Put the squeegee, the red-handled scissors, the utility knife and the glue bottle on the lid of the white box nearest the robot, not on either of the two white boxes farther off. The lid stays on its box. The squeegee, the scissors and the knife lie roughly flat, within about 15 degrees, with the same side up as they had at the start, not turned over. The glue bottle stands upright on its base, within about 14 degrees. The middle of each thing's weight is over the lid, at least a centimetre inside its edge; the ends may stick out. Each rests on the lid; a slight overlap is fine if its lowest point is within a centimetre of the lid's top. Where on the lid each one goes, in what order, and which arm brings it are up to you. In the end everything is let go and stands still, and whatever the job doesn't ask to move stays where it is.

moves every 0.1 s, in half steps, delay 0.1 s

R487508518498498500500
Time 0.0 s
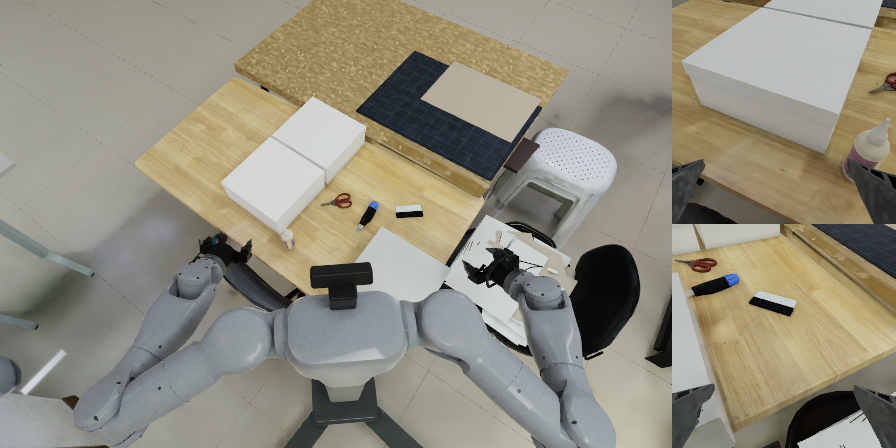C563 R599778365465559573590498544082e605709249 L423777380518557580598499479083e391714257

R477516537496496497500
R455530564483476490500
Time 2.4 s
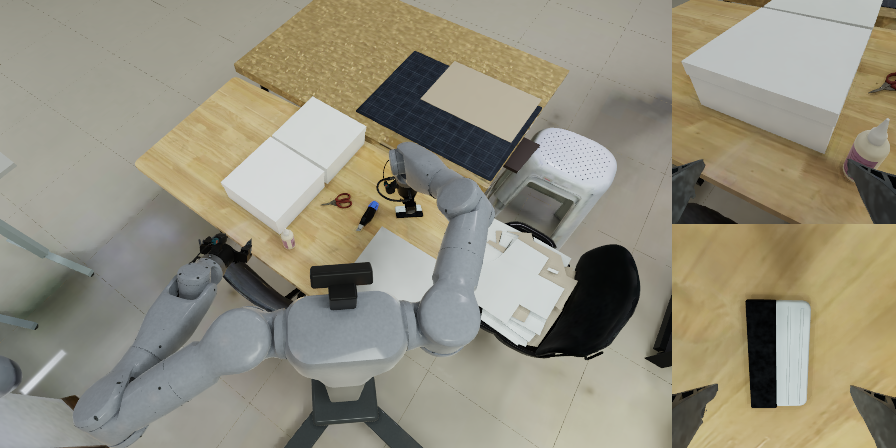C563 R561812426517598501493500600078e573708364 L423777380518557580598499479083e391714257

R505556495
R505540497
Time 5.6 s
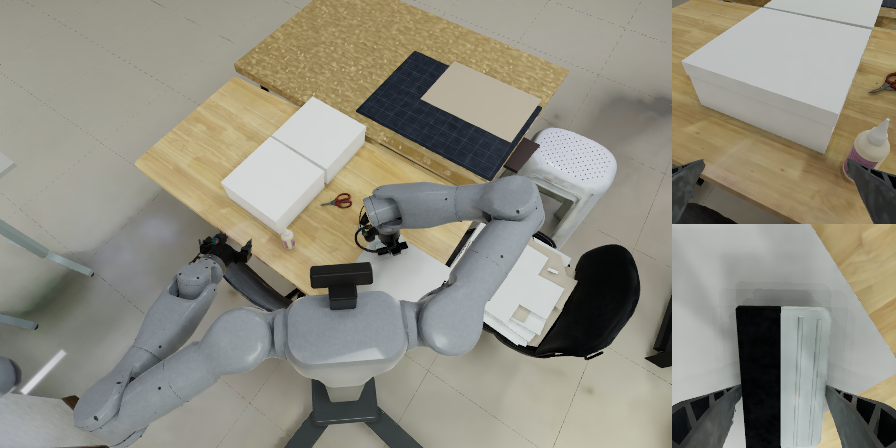C563 R539791376516599504472500596048e592687353 L423777380518557580598499479083e391714257

R497522495e482496512
R502516502
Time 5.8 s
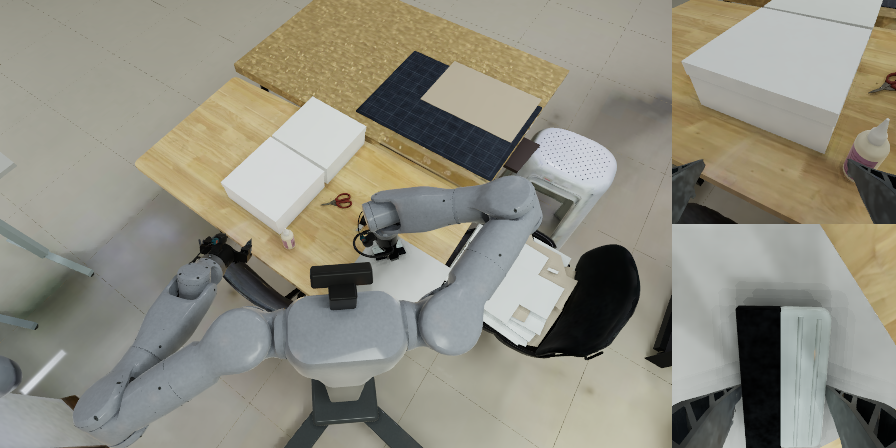C563 R538793375516599504472501596048e591688354 L423777380518557580598499479083e391714257

R501506506502500498523
R501502504500500498523
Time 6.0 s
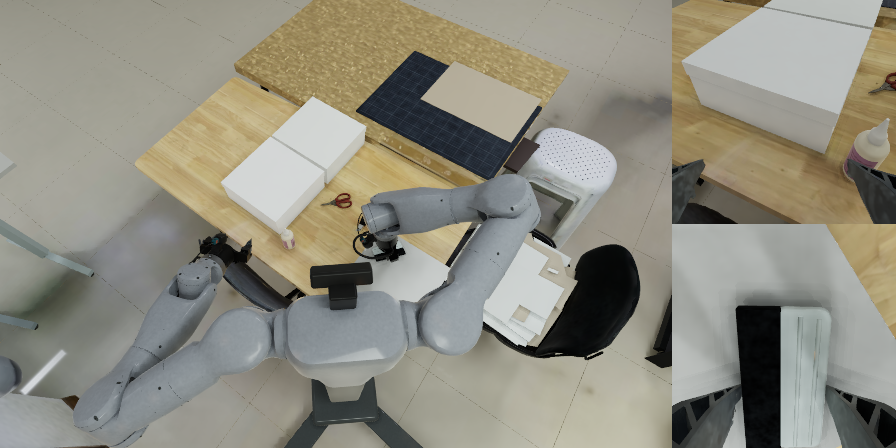C563 R538794375516599504472500596050e590688354 L423777380518557580598499479083e391714257

R501500504500500500518
R501500506
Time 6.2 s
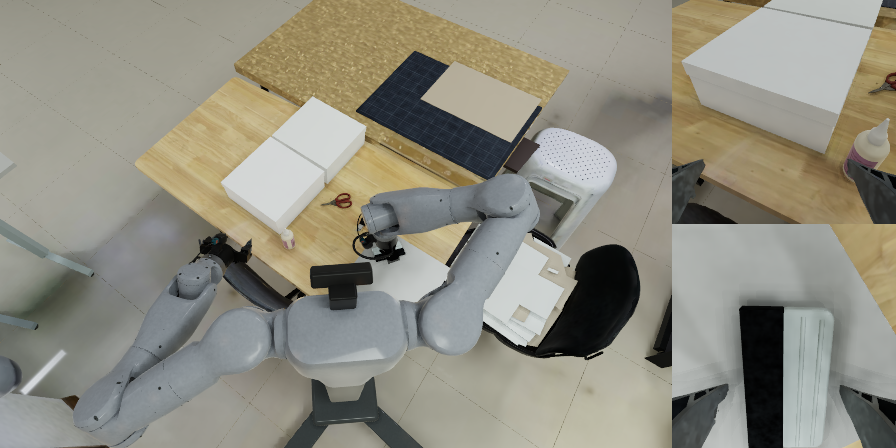C563 R538794375516599504472501596068e590688354 L423777380518557580598499479083e391714257

R501500506
R501500506
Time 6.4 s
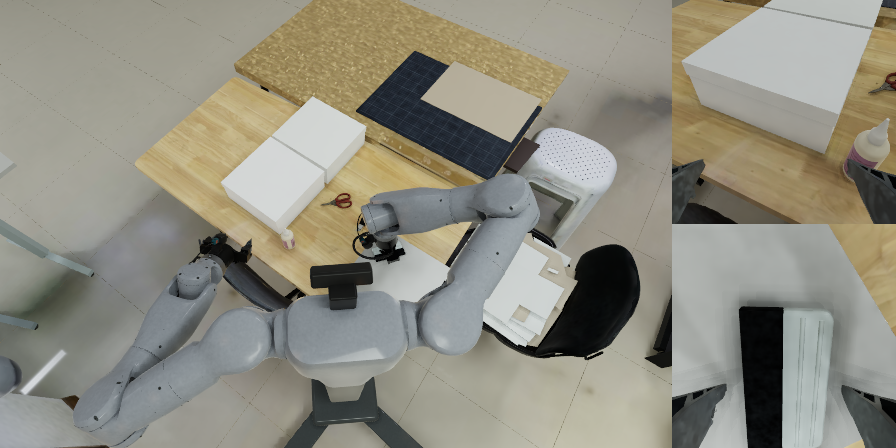C563 R538794375516599504472501596068e590688355 L423777380518557580598499479083e391714257

R501500506
R501500504
hold
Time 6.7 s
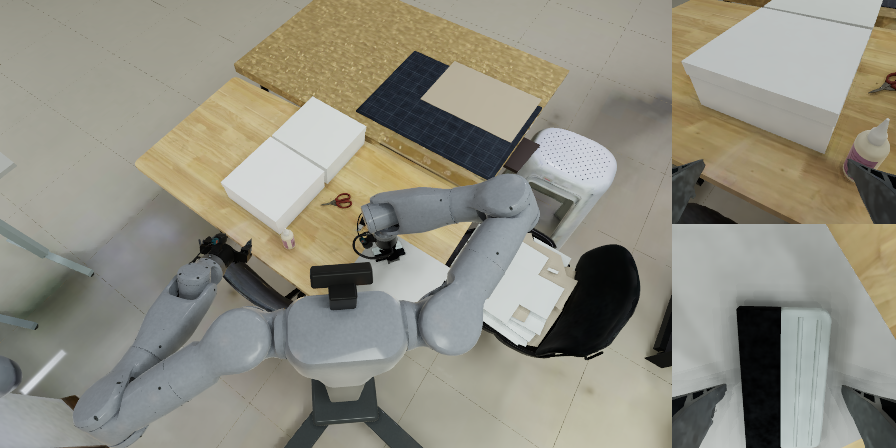C563 R538794375516599504472501596068e590688355 L423777380518557580598499479083e391714257

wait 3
R502484502
R502468502
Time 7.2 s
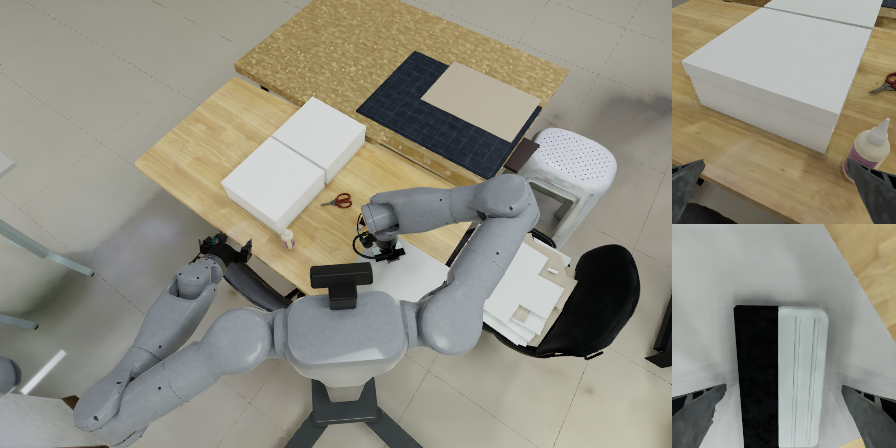C563 R539793376517599504472501596068e590687354 L423777380518557580598499479083e391714257

R492464525502498500500
R484468544500494500500
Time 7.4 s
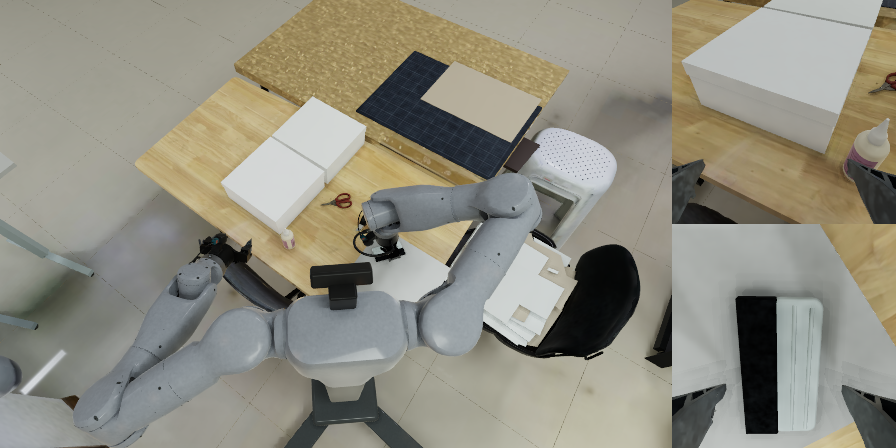C563 R538790377516599504472501596068e590685354 L423777380518557580598499479083e391714257

R474476585499474504500e451462517
R466484616499456510500e442468522
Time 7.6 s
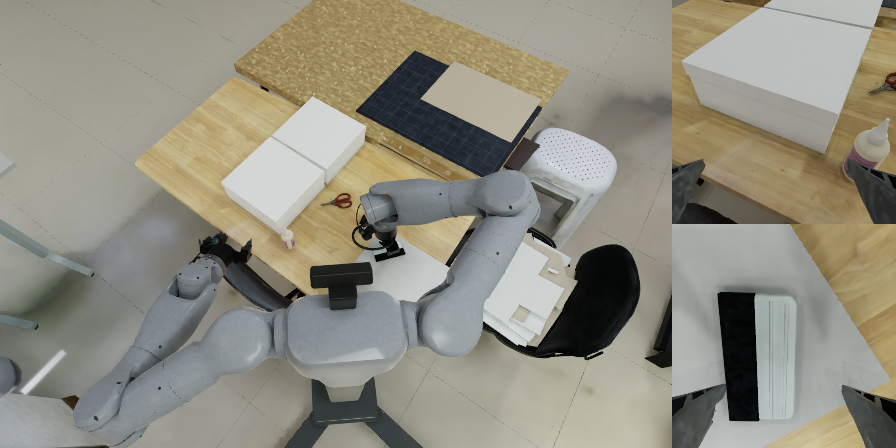C563 R535788384513599504464501593068e586682355 L423777380518557580598499479083e391714257

R470492631497446508500
R468500631495440509500
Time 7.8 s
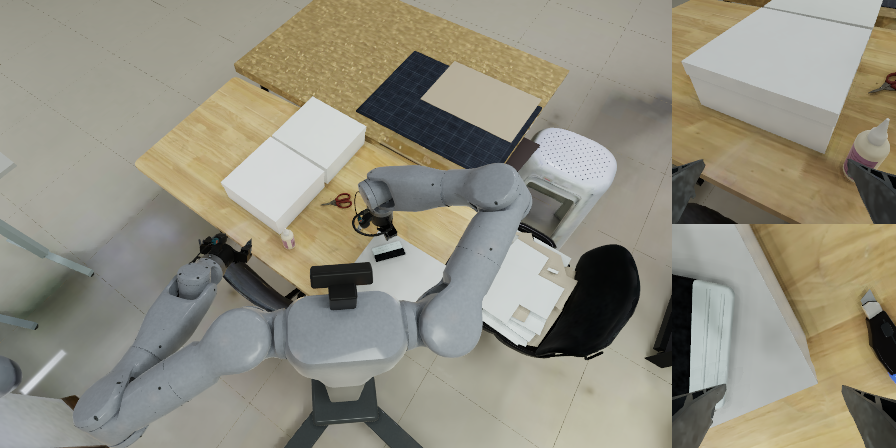C563 R532787398509600505445501584068e580681358 L423777380518557580598499479083e391714257

R470526617493442507500
R471546607493444507500
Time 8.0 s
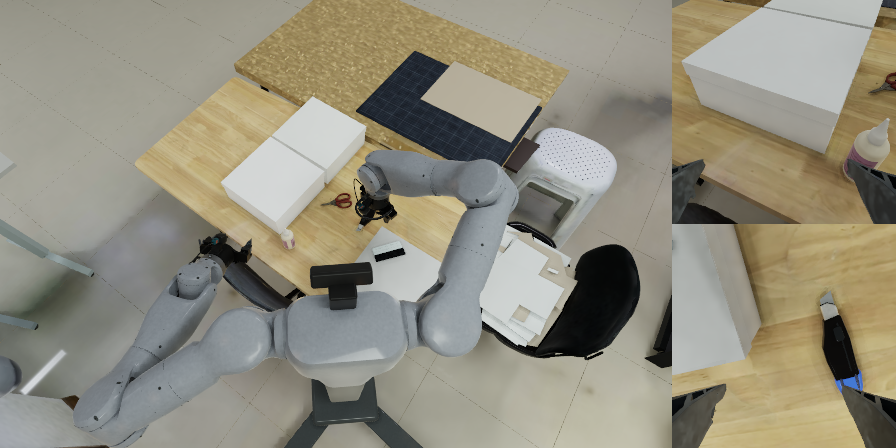C563 R530788411504600504428500570068e574684362 L423777380518557580598499479083e391714257

R474570573491452505500
R479588548494462503500
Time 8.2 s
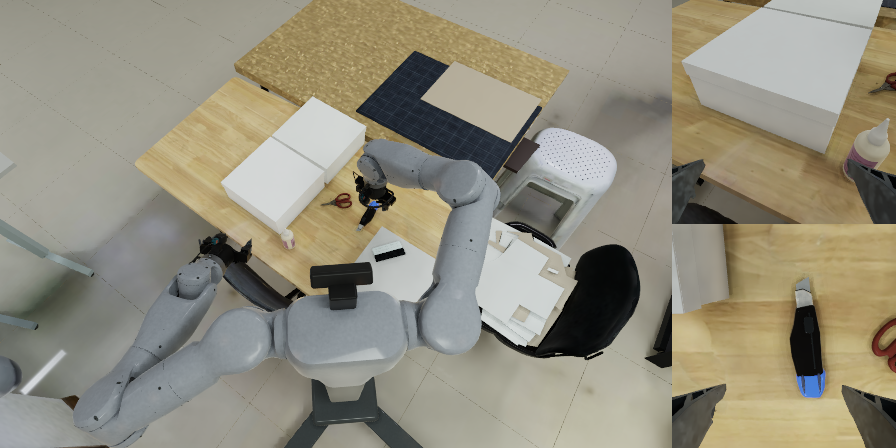C563 R528794420502600502416500555068e567691365 L423777380518557580598499479083e391714257

R485580518495478503500
R494560503496492501500
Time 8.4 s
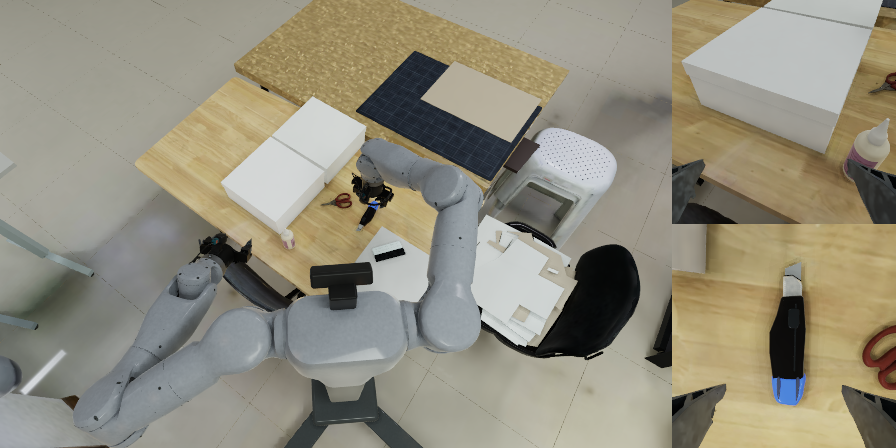C563 R526803422500600501412500547068e562697367 L423777380518557580598499479083e391714257

R496530497
R496510497
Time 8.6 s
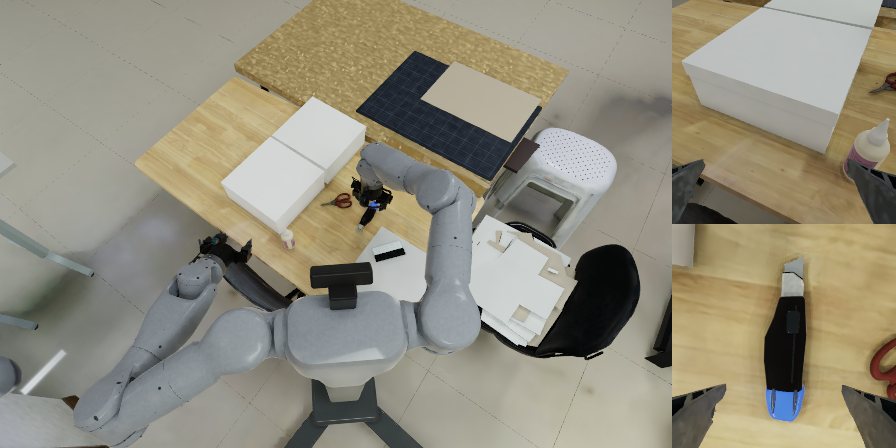C563 R526806422500600500411500546068e561700367 L423777380518557580598499479083e391714257

hold
hold
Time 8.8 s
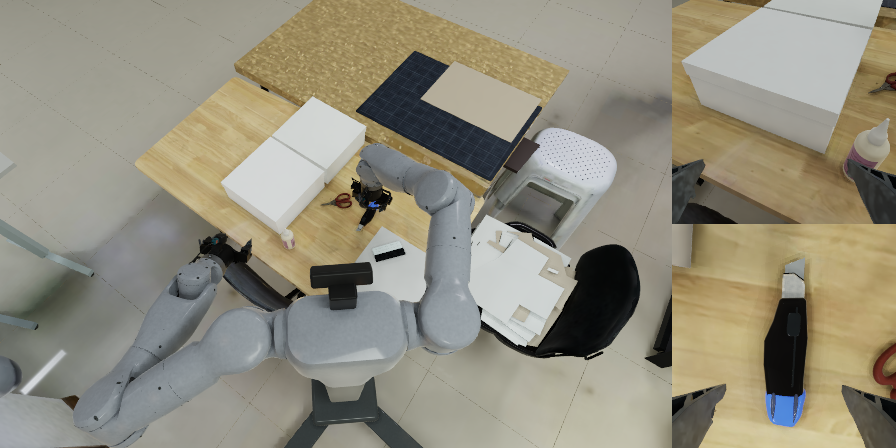C563 R526806422500600500411500546068e560701367 L423777380518557580598499479083e391714257

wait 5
R498526498
R499550496
R501560492
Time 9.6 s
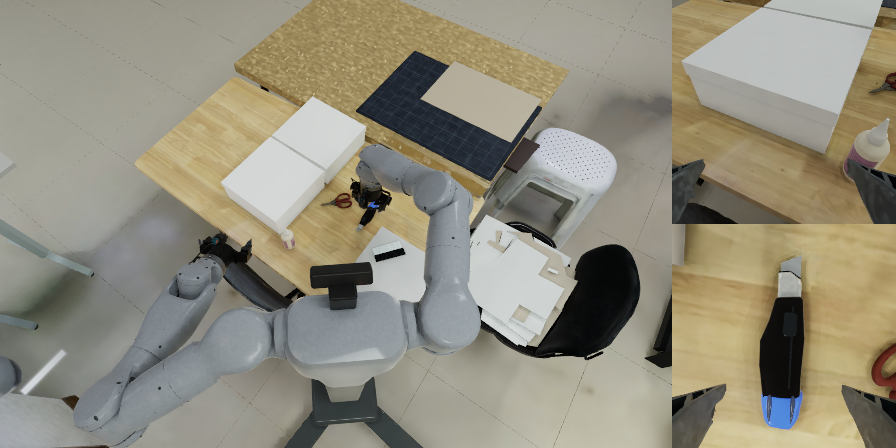C563 R525811422500600500411500546068e559704367 L423777380518557580598499479083e391714257

R503558494
R502540498
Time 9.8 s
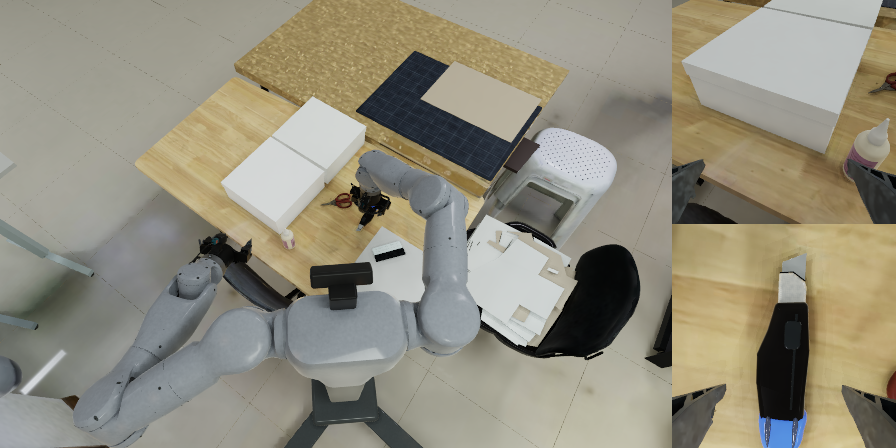C563 R526816422500600500411500546068e558707367 L423777380518557580598499479083e391714257

R501526496
R500512500500500498460
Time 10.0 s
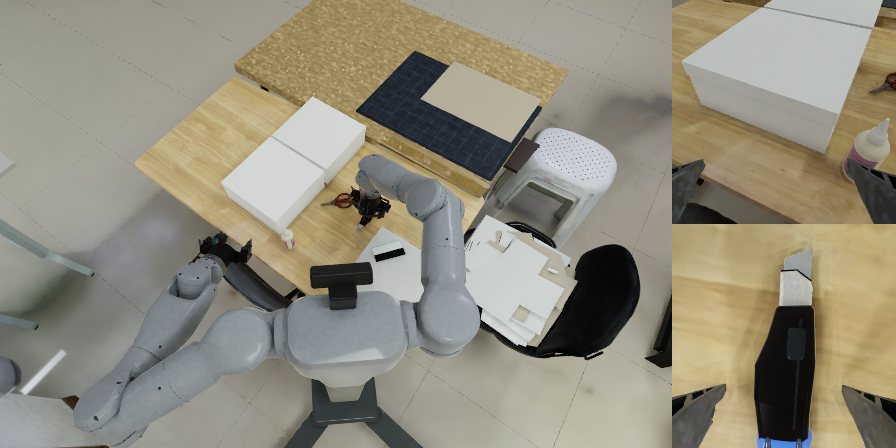C563 R526819422500600499411500546068e557710367 L423777380518557580598499479083e391714257

R500506500500500498460
R502502500500500500460
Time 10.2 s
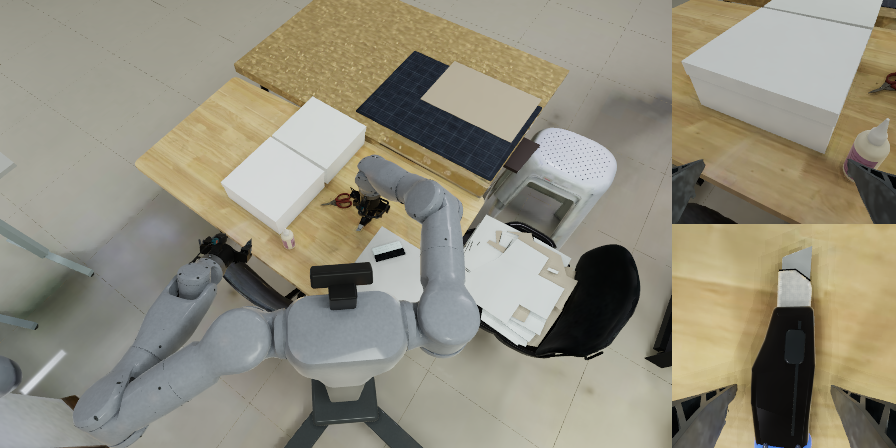C563 R525819422500600499411500546036e556710367 L423777380518557580598499479083e391714257

R502500500500500500464
R502500500500500500466
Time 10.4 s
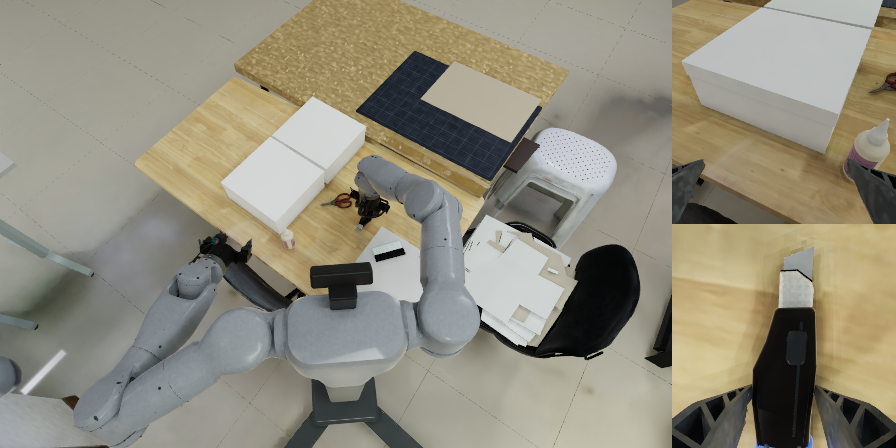C563 R525819422500600499411500546035e556710367 L423777380518557580598499479083e391714257

R502500500500500500466
R502500500500500500466
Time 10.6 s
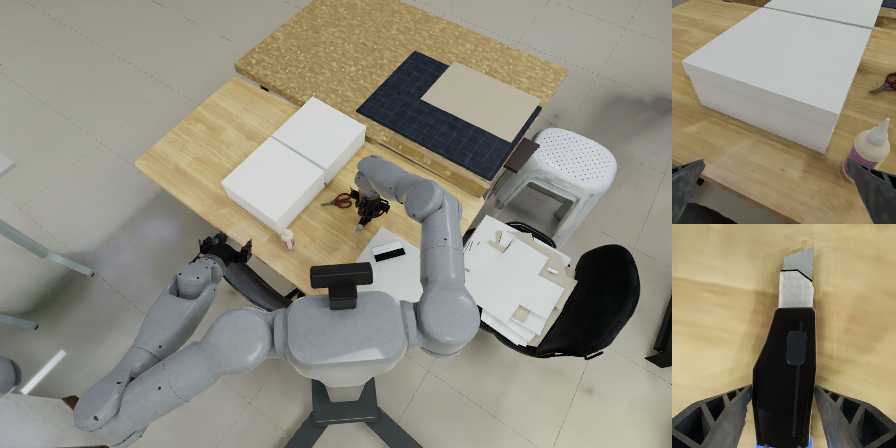C563 R525819422500600499411500546035e556710367 L423777380518557580598499479083e391714257

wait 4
R502480500
R502458500
R503418496502506500490
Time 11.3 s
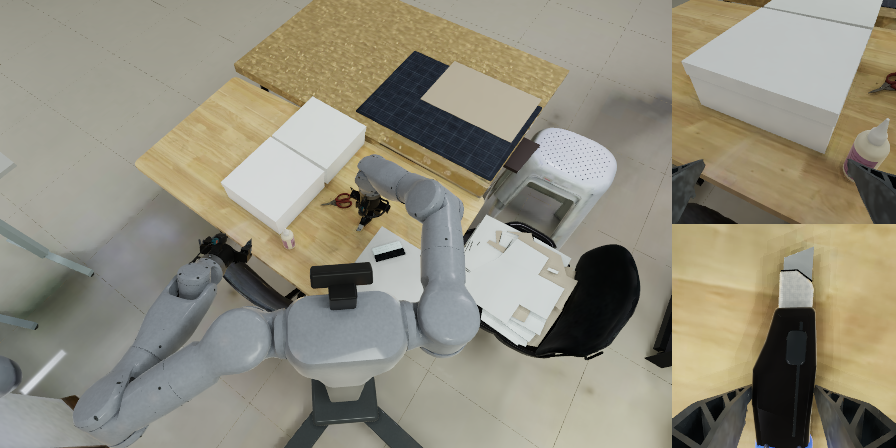C563 R526816421501600499411501545035e558707367 L423777380518557580598499479083e391714257

R506392489502512500490
R516380470502528502490
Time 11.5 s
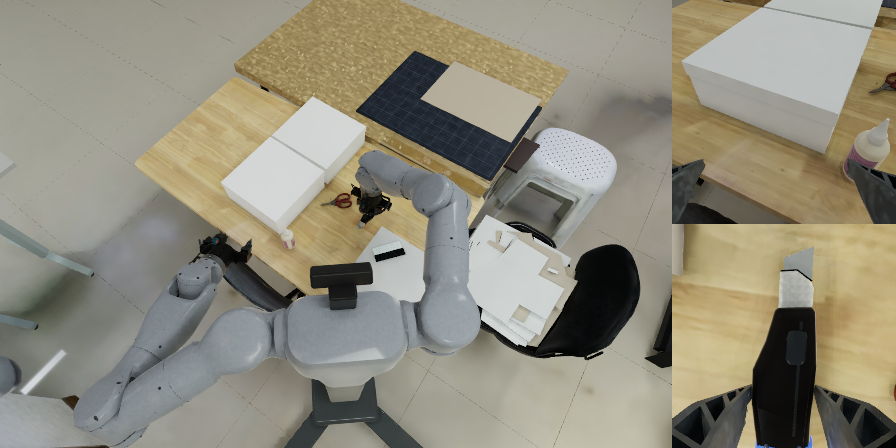C563 R527807419501600499413502549035e563699366 L423777380518557580598499479083e391714257

R527384453502540502490
R540406427502546502490
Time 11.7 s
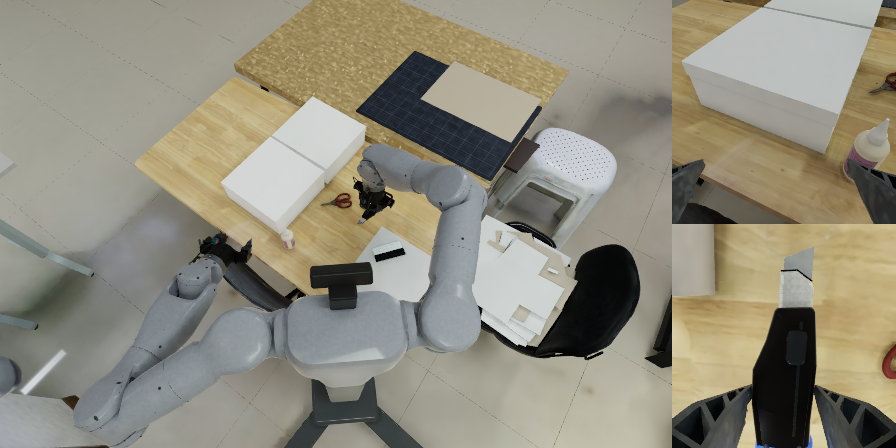C563 R530796414501600499421502562035e570691364 L423777380518557580598499479083e391714257

R547424412502548500490
R555448395500546502490
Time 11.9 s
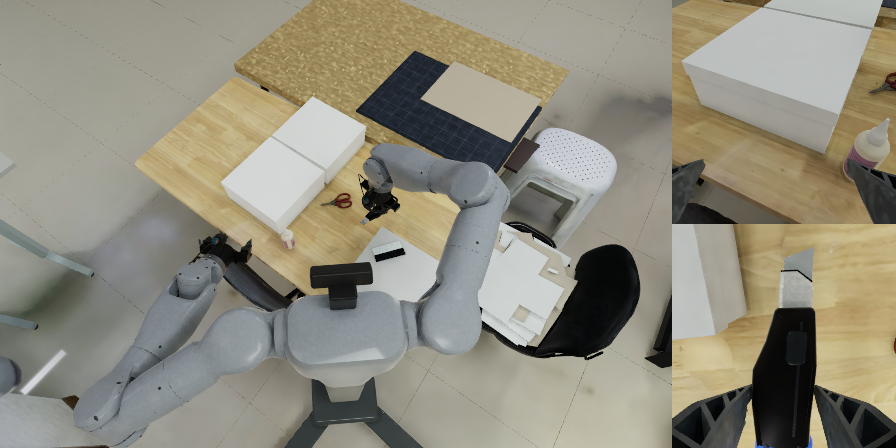C563 R534788405501600500434501575035e580684359 L423777380518557580598499479083e391714257

R559464391500546502490
R560480387500548502490
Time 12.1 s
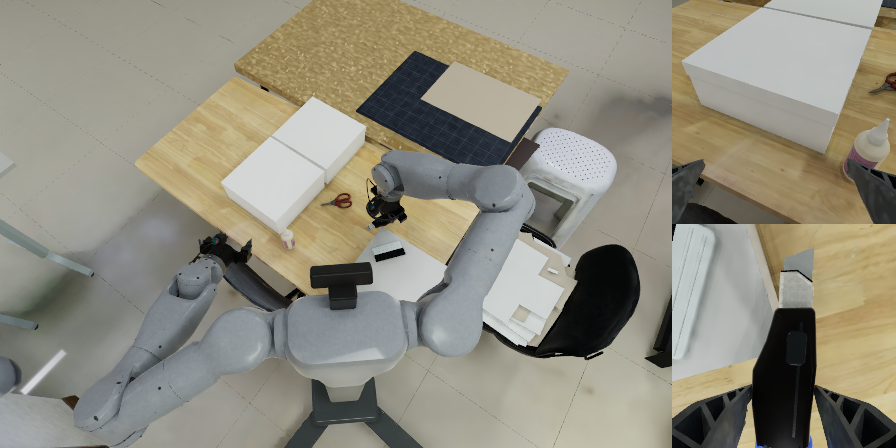C563 R540785394501600499447501585035e590680352 L423777380518557580598499479083e391714257

R558488387502548502490
R558498385500546502490
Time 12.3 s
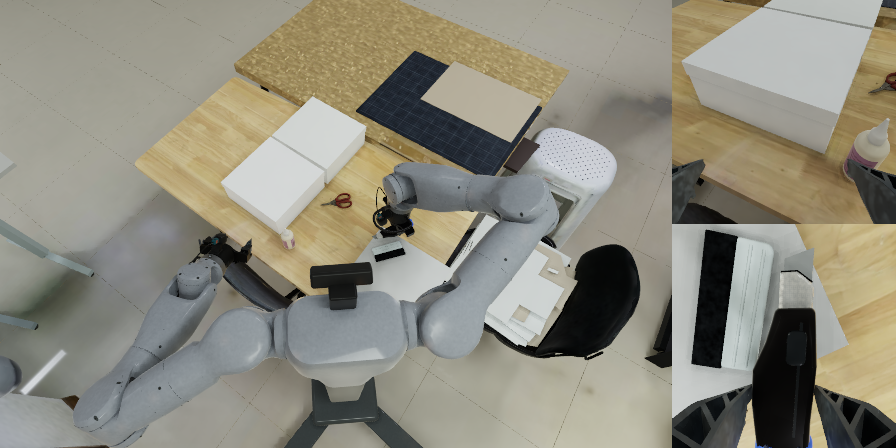C563 R547784383501600500463500593035e599680344 L423777380518557580598499479083e391714257

R556504387499546504490
R543516407499532504490e573544409
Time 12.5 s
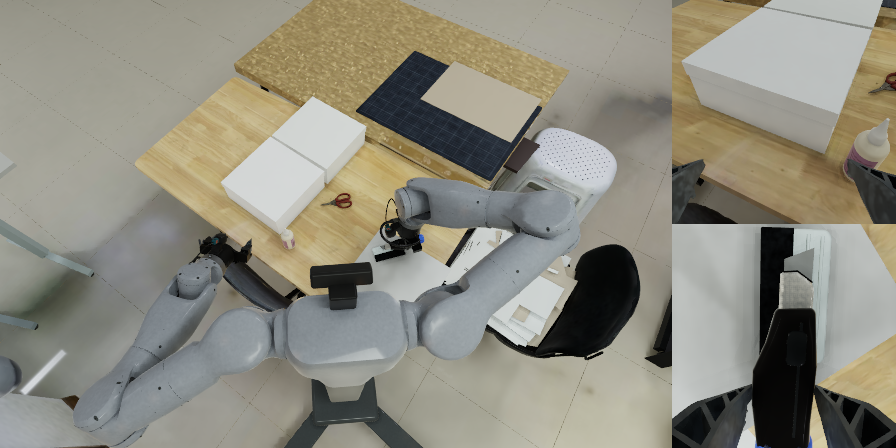C563 R553785371501600500479501598035e608683335 L423777380518557580598499479083e391714257

R532526426499518504490
R516532456500508502490
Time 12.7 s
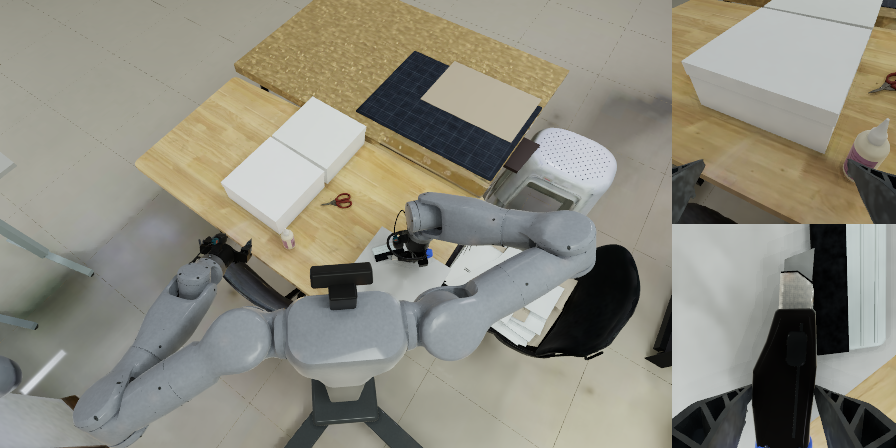C563 R557788364501600500485500599035e614687328 L423777380518557580598499479083e391714257

R505534478
R503526494
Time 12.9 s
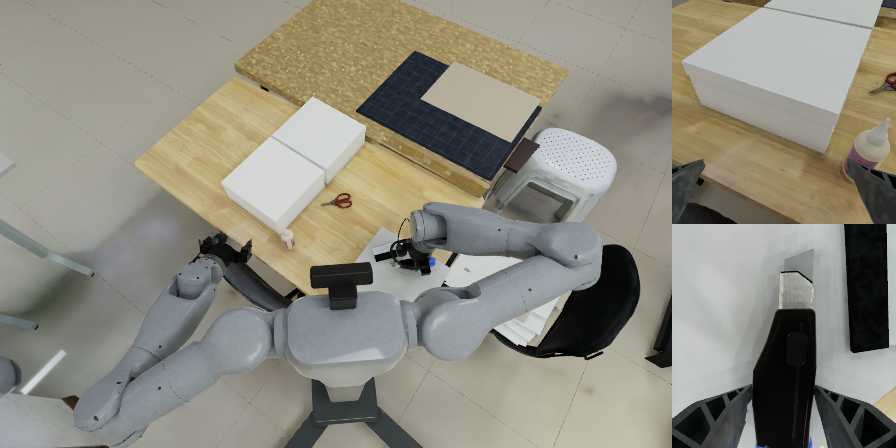C563 R557791362500600501486499599035e615689326 L423777380518557580598499479083e391714257

R501520494
R500510500500500500522
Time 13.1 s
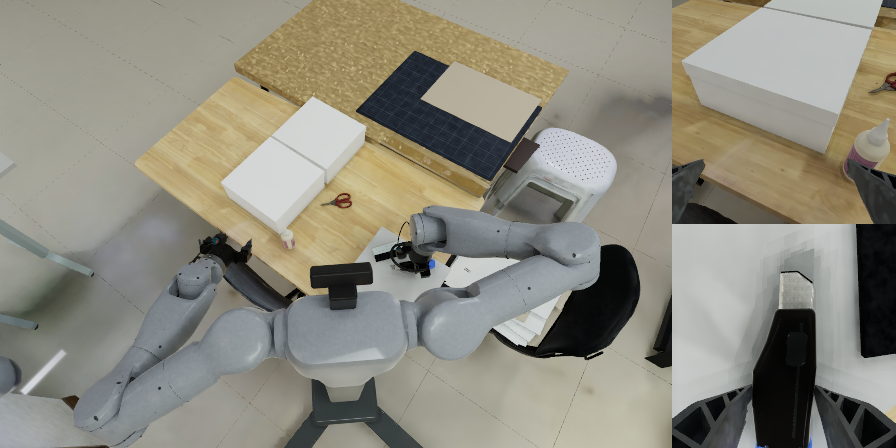C563 R557793361500600500486500599035e615690326 L423777380518557580598499479083e391714257

R500502500498500500522
R500498502500500500519
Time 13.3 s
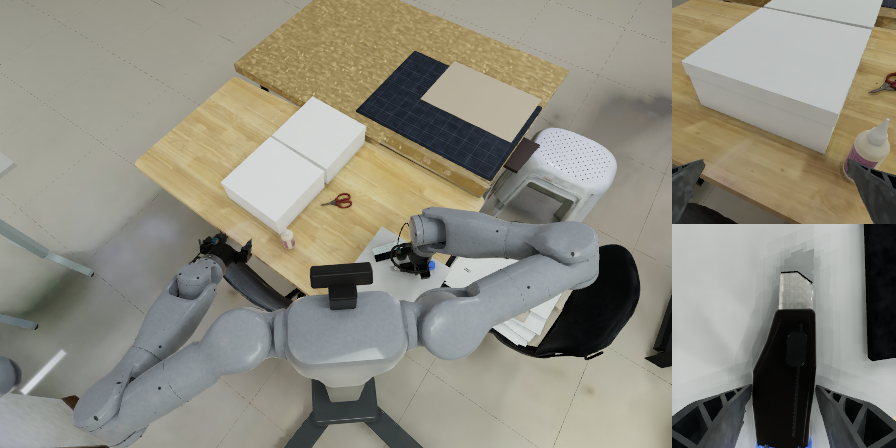C563 R558794361500600500486500599053e615690327 L423777380518557580598499479083e391714257

hold
hold
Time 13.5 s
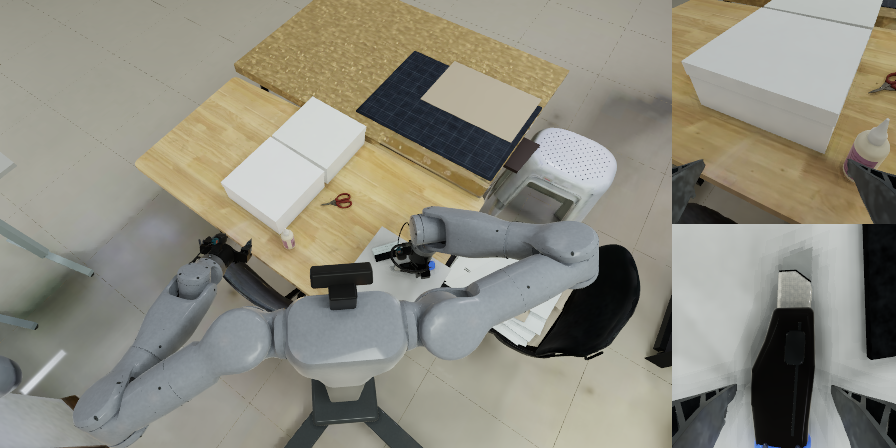C563 R558794361500600499486501599056e615690327 L423777380518557580598499479083e391714257

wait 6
R500478502
R497454504
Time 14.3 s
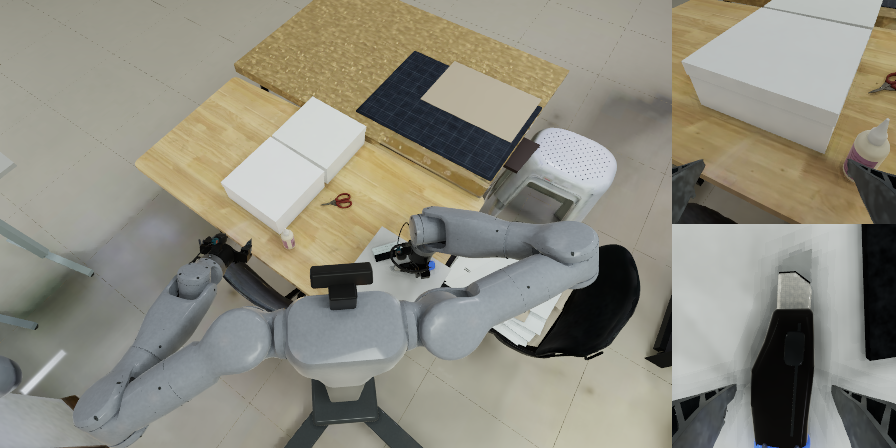C563 R557792361500600499486501599056e615689326 L423777380518557580598499479083e391714257

R484446526502504502500
R473448547
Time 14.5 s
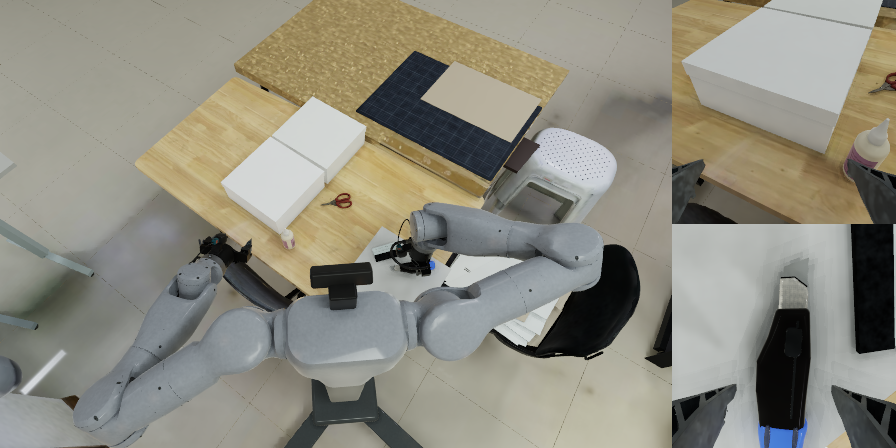C563 R556787362499600499487501599056e615687326 L423777380518557580598499479083e391714257

R452464582501512508508
R435482606500520516508
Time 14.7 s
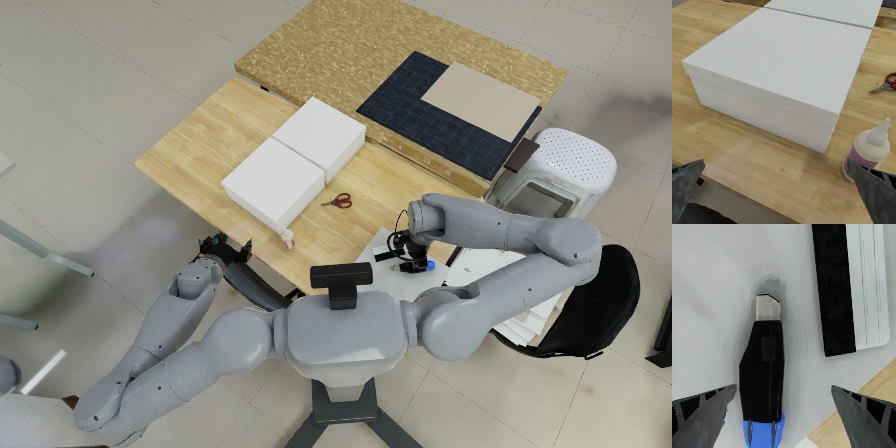C563 R551782370495600499491500600059e612686330 L423777380518557580598499479083e391714257

R429506617499526520510
R428520615499530522506
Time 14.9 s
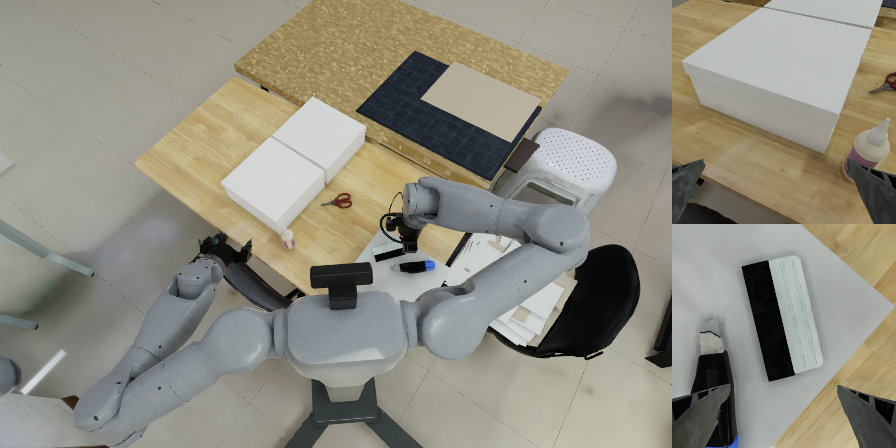C563 R543781382487599500501500600066e607686337 L423777380518557580598499479083e391714257

R426530613501530524509
R426534611503530525506
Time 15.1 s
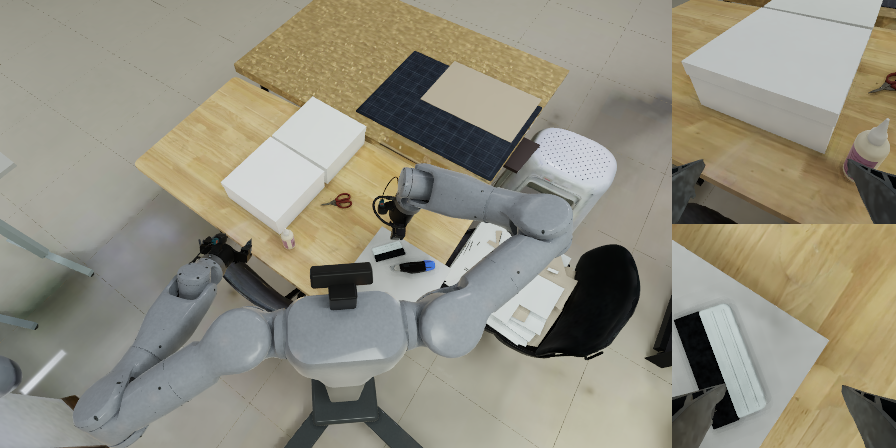C563 R536783394478598503512499599071e603689344 L423777380518557580598499479083e391714257

R426540609503530525509
R424544609505530525507
